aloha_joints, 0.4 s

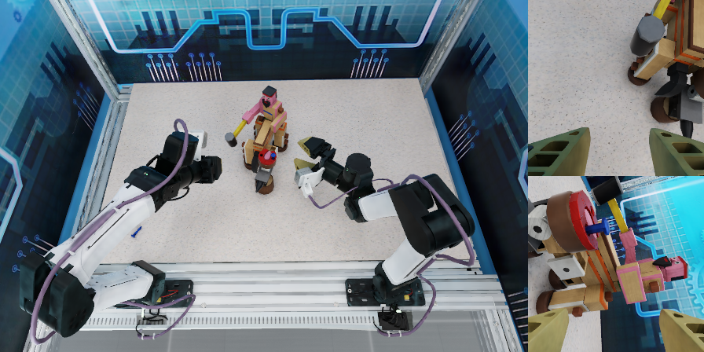R joints 20 94 25 65 -29 -80, 348 -90 157, 64 76 -7, 22 -10 97, 64. L joints -29 66 51 -31 -4 -22, 299 158 184, 65 -27 -72, -16 -96 22, 41. Camera -165 -2 933, 49 1 -87, -1 -100 -2
[-0.506, 1.143, 0.889, -0.537, -0.068, -0.384, 0.44, 0.343, 1.637, 0.431, 1.130, -0.508, -1.389, 0.69]

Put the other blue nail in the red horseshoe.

[-0.297, 1.143, 0.861, -0.666, 0.005, -0.588, 0.45, 0.343, 1.637, 0.431, 1.130, -0.508, -1.389, 0.69]
